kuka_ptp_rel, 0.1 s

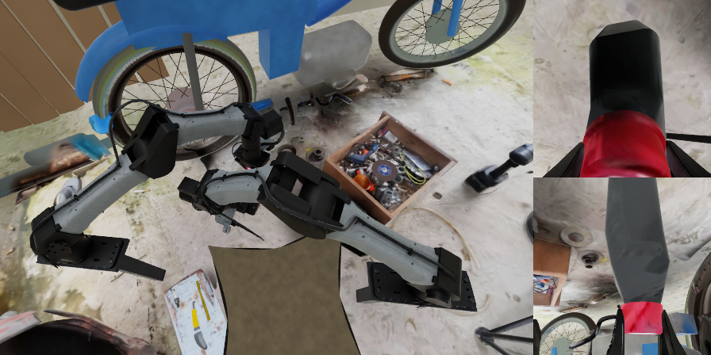R joints 73 157 118 -52 36 -86, 237 38 343, 56 -19 -81, 34 94 2, 96. L joints -48 166 139 -67 -1 -21, 340 27 315, -4 7 -100, -45 -89 -4, 48. Camera -85 -106 1034, 48 10 -87, 11 -99 -6

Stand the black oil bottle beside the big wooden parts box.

R: PTP_REL {A1 -0.02, A2 -0.10, A3 -0.22, A4 0.04, A5 0.03, A6 -0.03}
R: GRIP(97.6)
L: PTP_REL {A1 -0.01, A2 0.43, A3 0.63, A4 -0.39, A5 0.02, A6 -0.01}
L: GRIP(4.5)
